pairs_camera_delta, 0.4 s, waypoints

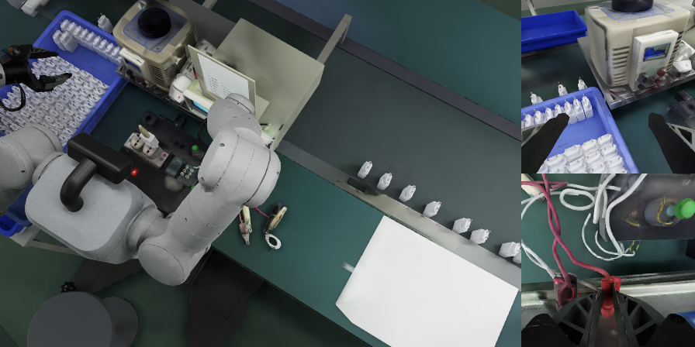R -85 -99 1250, -6 11 99, -84 -54 0, 11. L -559 -306 1203, 64 -30 71, 59 78 -21, 82. Camera 1364, 0 -26 -96

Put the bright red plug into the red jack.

R: position x=+0 y=+0 z=+0 rotation rx=-0.1 ry=+0.0 rz=+0.0 grip=+14
